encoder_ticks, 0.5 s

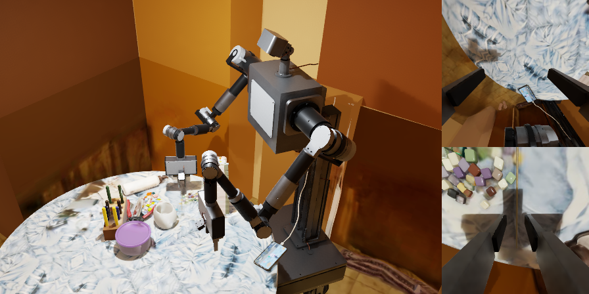R joints 127 -81 -123 -86 27 112 -40, 412 -190 38, 1 0 -100, 97 -26 1, 23. L joints -125 -89 101 -114 -11 148 -17, 463 429 290, 0 2 -100, 0 -100 -2, 82. Camera 782 1414 1386, -28 -78 -56, -94 34 0
3488,1127,649,1066,2358,3323,1591,23,625,1036,3194,749,1923,3732,1853,82

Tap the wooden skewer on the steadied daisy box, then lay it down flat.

3484,1128,646,1074,2357,3312,1589,21,625,1036,3194,749,1923,3732,1853,82
